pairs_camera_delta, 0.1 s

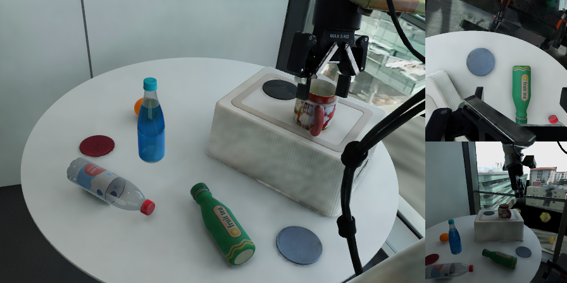R 181 -71 668, -8 94 34, -85 11 -51, 88. Camera 702, 8 -78 -62

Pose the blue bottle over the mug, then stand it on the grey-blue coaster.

position x=-33 y=+0 z=+25 rotation rx=+1.7 ry=-4.0 rz=-8.8
